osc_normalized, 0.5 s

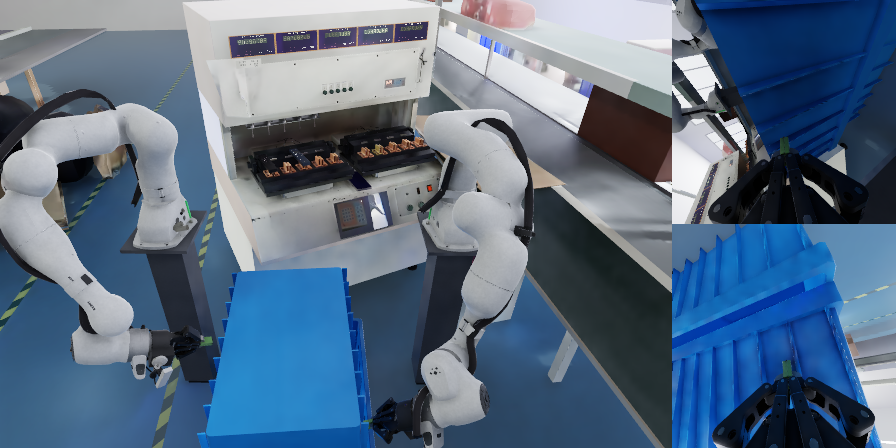R -521 -182 -303, 17 78 -60, -96 26 6, 0. L -337 288 -182, 41 -83 -38, -2 41 -91, 0. Camera -1183 -102 800, 83 1 -55, 1 -100 0

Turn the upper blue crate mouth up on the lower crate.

[-0.004, 0.033, 0.000, -0.003, -0.002, -0.007, 1.00, 0.000, 0.000, 0.000, 0.000, 0.000, 0.000, 1.00]
